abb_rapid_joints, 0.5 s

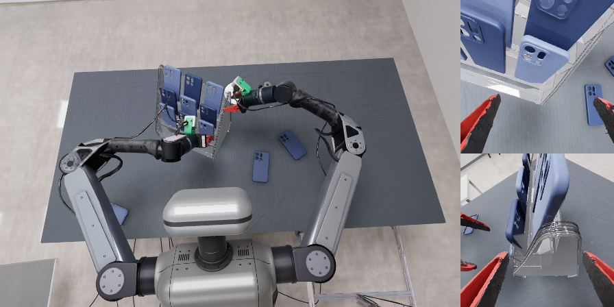R joints 41 146 -95 31 -41 -17, 576 -72 283, 21 80 -56, 84 -44 -32, 72. L joints -42 150 -53 36 75 -94, 461 51 239, 51 -32 -79, -22 -94 25, 97. Camera 79 -44 1141, 32 -2 -95, -8 -100 -1
T_ROB_R: MoveAbsJ [41.2,146.2,-95.3,31.1,-40.5,-16.6], vmax, fine, tool0;
T_ROB_R: g_MoveTo 71.6;
T_ROB_L: MoveAbsJ [-41.5,150.5,-53.4,36.0,75.2,-94.1], vmax, fine, tool0;
T_ROB_L: g_MoveTo 97.2;

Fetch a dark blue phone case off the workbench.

T_ROB_R: MoveAbsJ [42.7,138.5,-80.6,15.9,-56.4,18.8], vmax, fine, tool0;
T_ROB_R: g_MoveTo 98.0;
T_ROB_L: MoveAbsJ [-55.5,158.1,-63.5,-4.2,78.3,-131.2], vmax, fine, tool0;
T_ROB_L: g_MoveTo 98.4;
